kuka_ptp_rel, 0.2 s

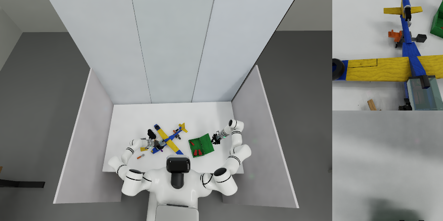R joints 38 85 -96 -36 65 84 66, 343 -326 115, -6 25 -97, -98 -21 1, 22. L joints -25 -98 123 64 101 44 224, 334 113 53, 18 -51 -84, -79 -58 19, 44. Camera -90 41 1522, 46 2 -89, 0 -100 -2

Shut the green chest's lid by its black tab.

R: PTP_REL {A1 -0.01, A2 0.00, A3 0.00, A4 -0.31, A5 -0.01, A6 0.00, A7 0.18}
R: GRIP(16.9)
L: GRIP(0.0)
